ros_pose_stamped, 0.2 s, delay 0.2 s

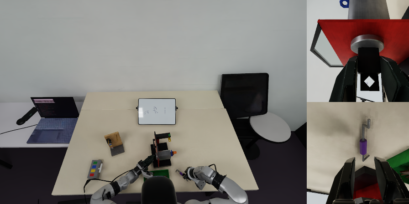R 217 -172 52, 26 27 -93, -69 72 1, 26. L 309 12 99, 62 -78 0, 0 0 -100, 26. Camera -55 12 1009, 67 -2 -75, -5 -100 -2
right_pose: {position: {x: 0.2173, y: -0.1723, z: 0.0523}, orientation: {x: -0.363, y: 0.912, z: 0.077, w: 0.174}}
right_gripper: {position: 0.0258}
left_pose: {position: {x: 0.3089, y: 0.0119, z: 0.0986}, orientation: {x: -0.234, y: 0.666, z: -0.669, w: 0.234}}
left_gripper: {position: 0.0257}

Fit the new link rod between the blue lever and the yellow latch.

right_pose: {position: {x: 0.2236, y: -0.1628, z: 0.0267}, orientation: {x: -0.362, y: 0.913, z: 0.082, w: 0.172}}
left_pose: {position: {x: 0.3088, y: 0.0120, z: 0.0986}, orientation: {x: -0.235, y: 0.666, z: -0.669, w: 0.233}}
left_gripper: {position: 0.0000}
